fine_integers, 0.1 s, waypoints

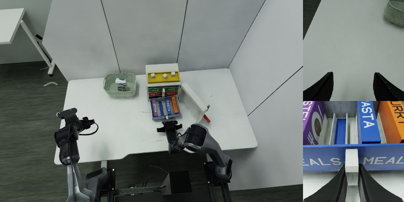R 312 -72 33, 90 7 -42, 9 -100 1, 12. L 238 370 253, 57 15 -81, 25 -97 0, 50. Camera -99 32 1038, 48 -1 -88, -7 -100 -2
31208,-7213,3281,-26118,-1204,-16700,1197,23808,37050,25287,-28960,-3669,-9325,4985

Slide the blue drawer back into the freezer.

32210,-7617,3495,-26494,-1008,-16272,0,23784,37022,25201,-28988,-3649,-9253,5038
